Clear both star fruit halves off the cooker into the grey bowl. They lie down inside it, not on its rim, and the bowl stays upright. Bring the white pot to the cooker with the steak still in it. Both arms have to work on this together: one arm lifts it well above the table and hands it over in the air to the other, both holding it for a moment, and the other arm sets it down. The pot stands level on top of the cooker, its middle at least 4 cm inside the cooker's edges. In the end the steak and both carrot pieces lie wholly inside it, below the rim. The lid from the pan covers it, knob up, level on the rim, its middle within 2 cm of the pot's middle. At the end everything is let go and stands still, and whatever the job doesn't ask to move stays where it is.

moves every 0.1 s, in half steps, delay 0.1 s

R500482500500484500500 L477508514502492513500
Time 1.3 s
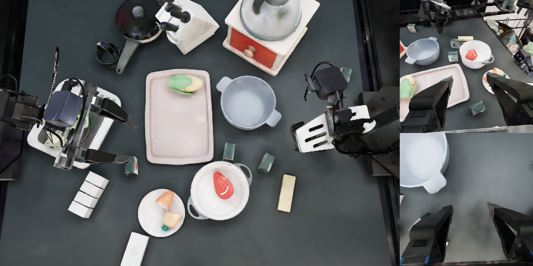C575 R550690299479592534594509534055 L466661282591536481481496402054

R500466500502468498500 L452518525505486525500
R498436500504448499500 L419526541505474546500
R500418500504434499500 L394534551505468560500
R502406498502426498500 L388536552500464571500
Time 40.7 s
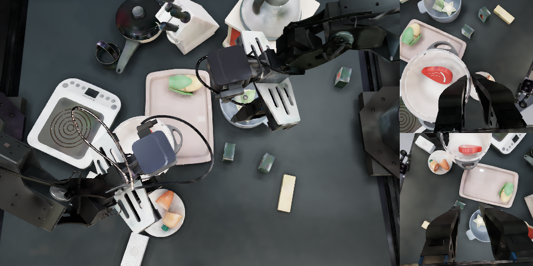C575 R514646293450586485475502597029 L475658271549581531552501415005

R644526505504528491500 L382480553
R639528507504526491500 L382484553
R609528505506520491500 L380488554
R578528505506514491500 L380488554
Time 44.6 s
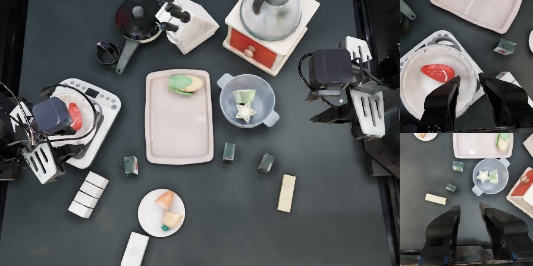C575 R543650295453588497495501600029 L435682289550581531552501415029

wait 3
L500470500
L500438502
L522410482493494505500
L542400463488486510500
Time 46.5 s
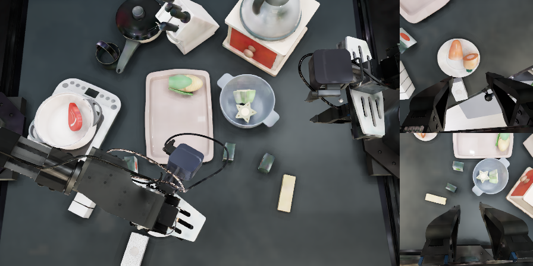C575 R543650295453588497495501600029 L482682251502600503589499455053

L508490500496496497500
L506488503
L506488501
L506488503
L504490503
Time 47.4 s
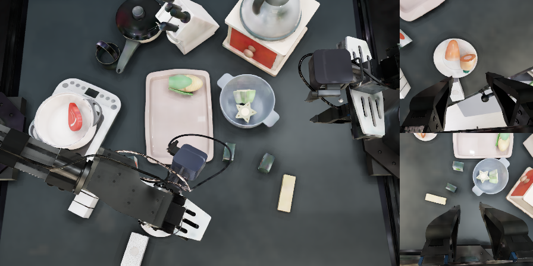C575 R543650295453588497495501600029 L483682251502600502590499456053

L500494498
hold
hold
hold
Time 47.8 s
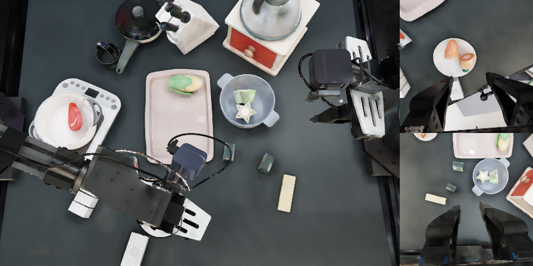C575 R543650295453588497495501600029 L483681251503600501590498456053

hold
L488522498501500506500
L478544496502498511500
L478562496504498511500
L480576498504500509500
L482576497503502507500
L484574497503502507500
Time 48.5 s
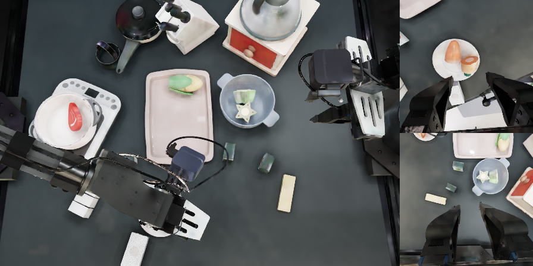C575 R543650295453588497495501600029 L482689251501600501591499458053

L484570497503502507500
L484566499503502507500
L486544497503502507500
L488524498501502504500
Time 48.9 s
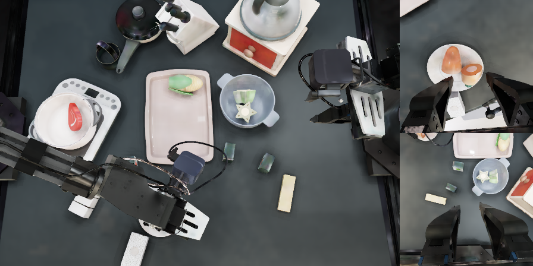C575 R543650295453588497495501600029 L482696251501600501591499457053

L486516497501500504460
L486516497501500504460
L486514497501502504460
L486514497501502504468
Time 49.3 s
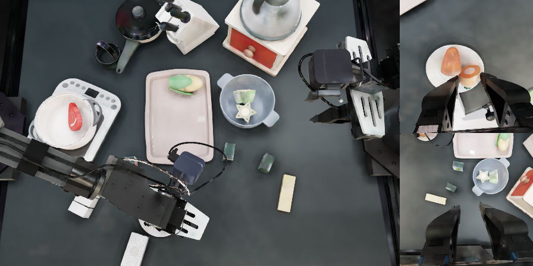C575 R543650295453588497495501600029 L482696251501600501591499458033

L486514499501502504468
L486514499501502504468
L496482497
L503452496500500502490
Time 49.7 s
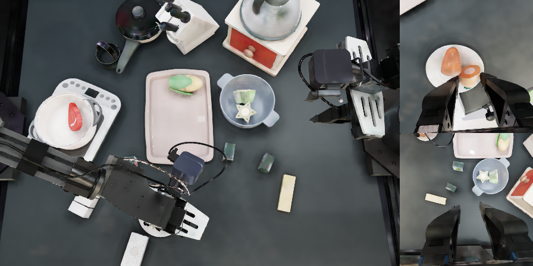C575 R543650295453588497495501600029 L481696251500600501591500458032

L507414497
L511382496
L509396498
L507418497
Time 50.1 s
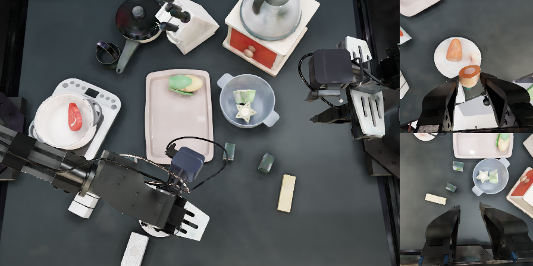C575 R543650295453588497495501600029 L481682251499600502591501458032

L505454497
L507472497
L507484497
L507486495
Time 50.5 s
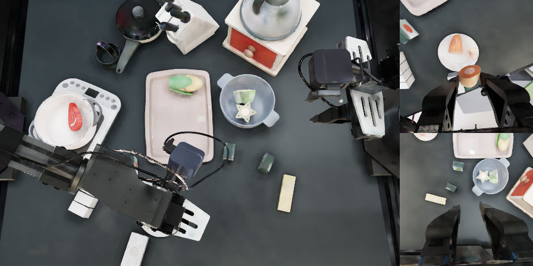C575 R543650295453588497495501600029 L481678251499600502591502458032

L507486495
L507486495
L504488499
L502494498
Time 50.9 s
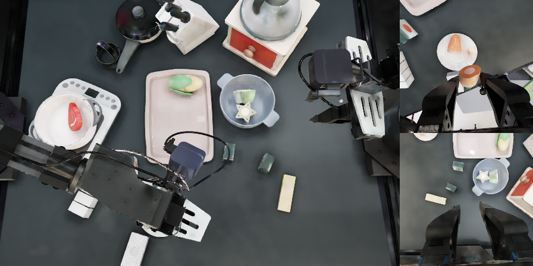C575 R543650295453588497495501600029 L482676251500600501591500458032

L502496498
hold
hold
hold
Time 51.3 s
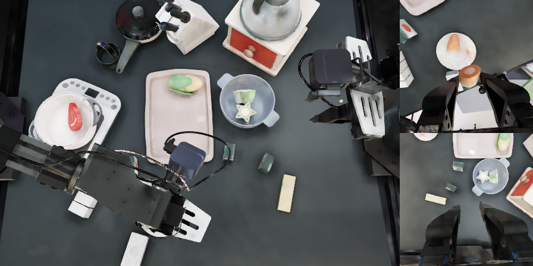C575 R543650295453588497495501600029 L482676250501600501591500458032

hold
L477492524502484500490
L453484544502466500490
L420474576500444500490
L399472599500428500490
L389470613502420502490
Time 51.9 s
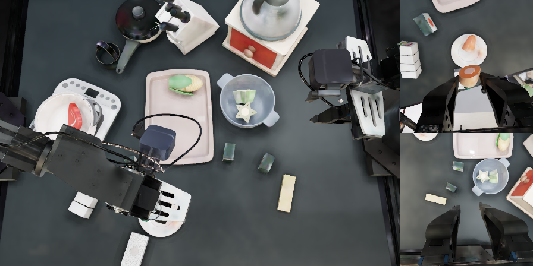C575 R543650295453588497495501600029 L470670261502600501599498486032

L385474612501420504490
L383476610501422506490
L381478609501422506490
L379480609500420508490
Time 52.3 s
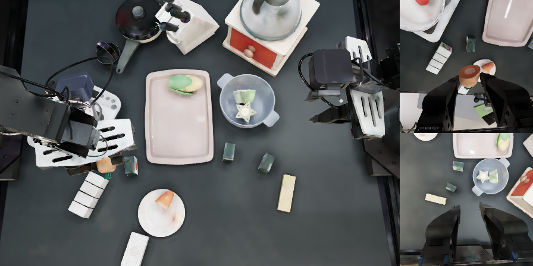C575 R543650295453588497495501600029 L451661280503600501594497534032

L379480607500420508490
L380486605500418510490
L380490603500416510490
L402542577499438514490
